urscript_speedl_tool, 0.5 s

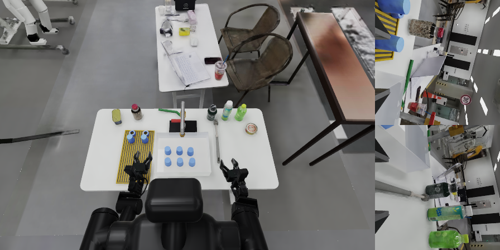R 251 1159 416, -23 22 95, 97 17 20, 65. L -240 1141 457, 12 5 99, 97 -22 -11, 66. Camera 1252, 1 87 49, 100 -1 0

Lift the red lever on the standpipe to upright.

speedl(in_tool([-0.005, 0.024, 0.087, -0.15, -1.07, 0.08]), a=5) # right
rq_move(145) # right
speedl(in_tool([0.015, 0.162, 0.198, -0.67, -0.35, 0.22]), a=5) # left
rq_move(255) # left
